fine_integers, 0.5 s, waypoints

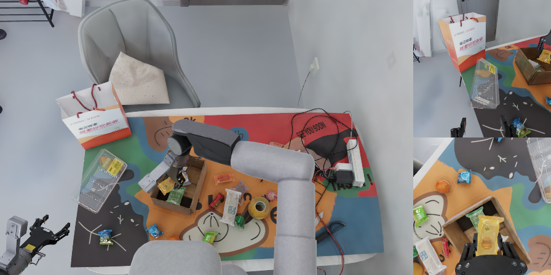R 385 67 140, -17 20 -97, 76 65 0, 38. L 253 434 167, 74 -29 -60, -38 -92 -2, 70. Camera 47 -30 1237, 42 -2 -91, -4 -100 1
38518,6746,13971,-12066,-26368,-1613,3833,25307,43362,16705,26269,-5416,13157,7040

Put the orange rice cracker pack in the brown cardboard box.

38678,6717,10661,-12063,-26372,-1634,3586,25307,43362,16705,26269,-5416,13157,7040
